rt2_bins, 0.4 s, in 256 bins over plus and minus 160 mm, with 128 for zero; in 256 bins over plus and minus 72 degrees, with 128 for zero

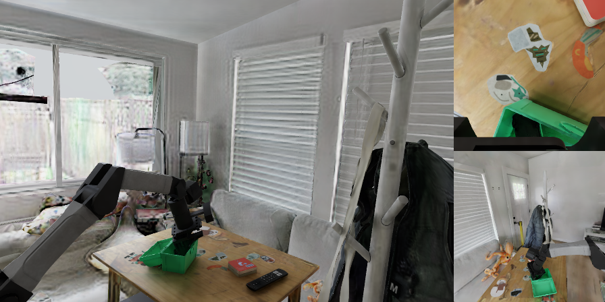R 521 118 29, 37 -5 -93, -51 -84 -16, 46. Camera -14 -719 502, 65 75 -12, 76 -65 5

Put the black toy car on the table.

0 128 127 127 128 128 128 95
